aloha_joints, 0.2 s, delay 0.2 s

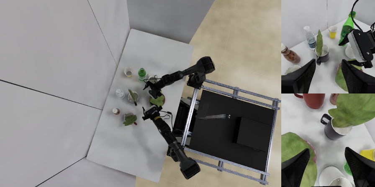R joints 37 92 -64 6 29 -38, 336 -51 135, 44 40 -80, 87 -42 27, 78. L joints -41 75 -61 2 27 -1, 311 62 243, 62 -51 -60, -64 -77 -1, 55. Camera 313 180 1351, 6 -17 -98, -95 -32 -1
[-0.711, 1.303, -1.066, 0.042, 0.473, -0.009, 0.55, 0.651, 1.614, -1.113, 0.103, 0.498, -0.665, 0.78]

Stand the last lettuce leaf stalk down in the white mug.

[-0.718, 1.301, -1.057, 0.077, 0.452, -0.063, 0.56, 0.637, 1.618, -1.245, 0.096, 0.904, -0.864, 0.78]
